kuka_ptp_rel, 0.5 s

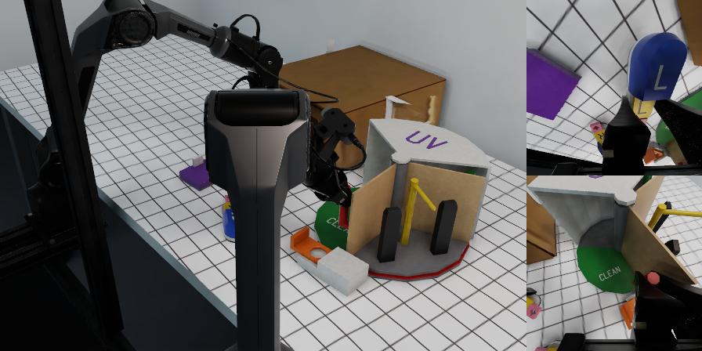R joints 54 103 -72 -48 56 98, 344 -70 121, 62 -21 -75, -32 -95 0, 15. L joints -18 116 -83 -10 59 -56, 384 175 51, 3 -13 -99, 73 -68 11, 43. Camera -207 -587 626, 51 68 -53, 80 -60 0

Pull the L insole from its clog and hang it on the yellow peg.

R: PTP_REL {A1 -0.17, A2 0.02, A3 -0.07, A4 0.13, A5 -0.09, A6 -0.15}
R: GRIP(10.9)
L: PTP_REL {A1 0.01, A2 0.03, A3 -0.07, A4 0.00, A5 0.05, A6 0.01}
L: GRIP(37.9)
